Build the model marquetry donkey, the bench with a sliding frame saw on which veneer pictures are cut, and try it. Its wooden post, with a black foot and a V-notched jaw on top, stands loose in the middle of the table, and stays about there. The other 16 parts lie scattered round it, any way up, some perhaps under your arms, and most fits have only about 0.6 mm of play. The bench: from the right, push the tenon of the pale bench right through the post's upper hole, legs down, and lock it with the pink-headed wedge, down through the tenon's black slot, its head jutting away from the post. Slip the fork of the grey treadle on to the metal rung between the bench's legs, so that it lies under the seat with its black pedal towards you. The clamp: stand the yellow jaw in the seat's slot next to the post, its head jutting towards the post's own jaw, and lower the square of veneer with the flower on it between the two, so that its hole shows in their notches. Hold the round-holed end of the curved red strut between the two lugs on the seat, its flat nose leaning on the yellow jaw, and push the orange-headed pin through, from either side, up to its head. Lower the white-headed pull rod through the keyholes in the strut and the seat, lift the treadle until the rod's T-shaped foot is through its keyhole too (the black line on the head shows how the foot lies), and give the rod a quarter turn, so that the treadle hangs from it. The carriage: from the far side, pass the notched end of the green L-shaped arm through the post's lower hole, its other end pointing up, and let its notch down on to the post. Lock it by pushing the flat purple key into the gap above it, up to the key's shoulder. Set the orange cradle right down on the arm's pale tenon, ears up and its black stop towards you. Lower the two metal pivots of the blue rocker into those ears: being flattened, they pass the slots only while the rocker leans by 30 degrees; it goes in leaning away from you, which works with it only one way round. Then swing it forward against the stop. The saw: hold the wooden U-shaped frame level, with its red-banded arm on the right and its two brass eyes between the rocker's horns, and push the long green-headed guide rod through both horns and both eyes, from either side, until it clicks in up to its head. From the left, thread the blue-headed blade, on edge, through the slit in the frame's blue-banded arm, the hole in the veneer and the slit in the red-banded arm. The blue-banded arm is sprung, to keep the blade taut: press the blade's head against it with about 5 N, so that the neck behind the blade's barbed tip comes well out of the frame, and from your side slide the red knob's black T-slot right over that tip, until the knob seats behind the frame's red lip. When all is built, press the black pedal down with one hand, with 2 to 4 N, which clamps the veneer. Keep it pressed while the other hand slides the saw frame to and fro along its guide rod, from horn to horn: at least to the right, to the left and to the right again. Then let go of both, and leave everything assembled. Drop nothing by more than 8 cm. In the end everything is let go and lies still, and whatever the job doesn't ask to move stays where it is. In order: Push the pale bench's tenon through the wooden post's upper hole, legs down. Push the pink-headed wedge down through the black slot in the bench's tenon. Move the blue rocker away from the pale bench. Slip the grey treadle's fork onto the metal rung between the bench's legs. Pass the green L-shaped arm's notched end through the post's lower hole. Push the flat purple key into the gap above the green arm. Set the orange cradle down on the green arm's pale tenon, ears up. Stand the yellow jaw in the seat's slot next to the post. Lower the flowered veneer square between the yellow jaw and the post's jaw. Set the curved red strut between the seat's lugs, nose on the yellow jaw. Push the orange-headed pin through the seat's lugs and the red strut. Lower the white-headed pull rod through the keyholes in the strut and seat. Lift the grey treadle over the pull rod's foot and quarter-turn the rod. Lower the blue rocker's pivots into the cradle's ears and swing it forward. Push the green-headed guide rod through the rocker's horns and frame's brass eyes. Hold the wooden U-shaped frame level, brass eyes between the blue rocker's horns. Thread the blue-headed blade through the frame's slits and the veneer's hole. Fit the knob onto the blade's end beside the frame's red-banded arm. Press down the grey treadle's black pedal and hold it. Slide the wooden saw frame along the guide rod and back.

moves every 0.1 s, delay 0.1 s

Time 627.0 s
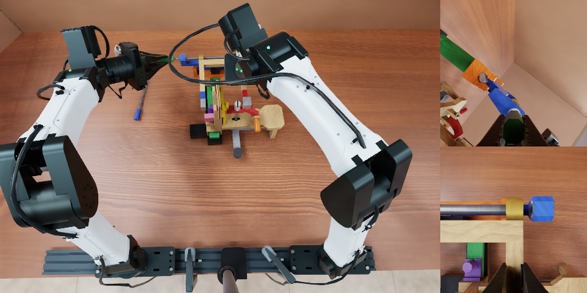C572 R514648349493586550600504506012 L467649357582534547500419559014

hold
L501499500
L502499500
L503499500
L503499501
L503499501
L502499501
L502499500
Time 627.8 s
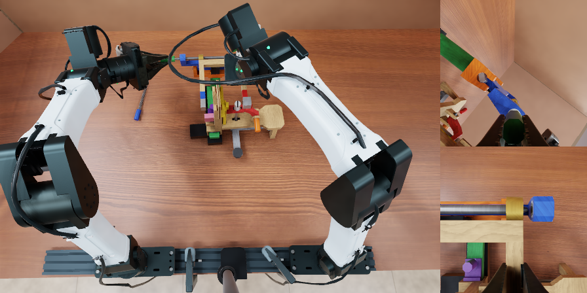C572 R514648349493586550600504506012 L468649357582534546500419559014

L502499500
L502500500
L502500500
L503500501
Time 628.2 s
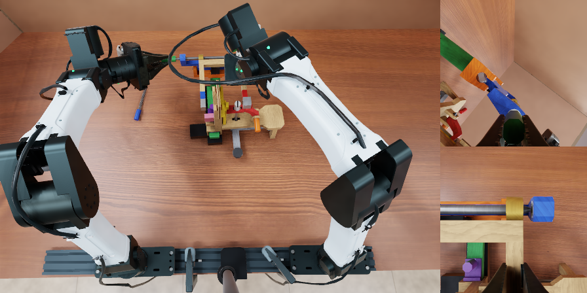C572 R514648349493586550600504506012 L469649357582534546500419559014

L503499501
L502499501
L502499501
L502499501
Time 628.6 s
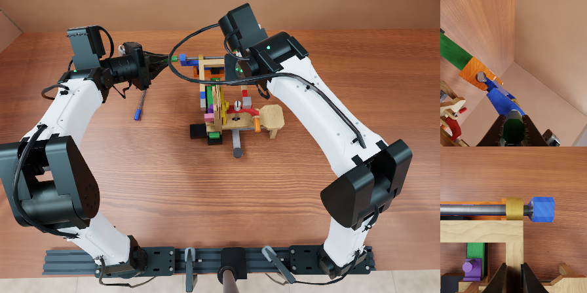C572 R514648349493586550600504506012 L470649357582534546500419559014

L502499501
L502499500
L503499500
L504499501
